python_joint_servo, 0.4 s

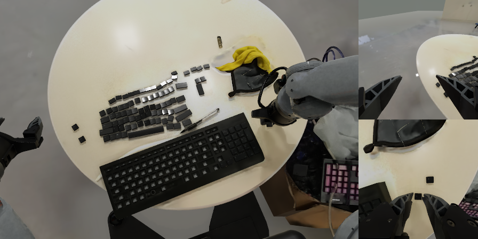R joints -147 33 103 -115 151 11 -34, 320 -313 17, 12 -3 -99, -26 -97 0, 26. L joints 91 -81 -116 -117 27 51 -62, 464 308 147, 79 -21 -57, -28 -96 -3, 79. Camera 105 24 798, 36 -11 -93, -30 -96 0
right.servo_j([-2.574, 0.583, 1.798, -2.004, 2.639, 0.195, -0.590])
right.gripper.move(0.026)
left.servo_j([1.580, -1.419, -2.023, -2.048, 0.478, 0.886, -1.086])
left.gripper.move(0.079)

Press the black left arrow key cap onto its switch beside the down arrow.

right.servo_j([-2.581, 0.586, 1.801, -2.000, 2.639, 0.194, -0.589])
right.gripper.move(0.024)
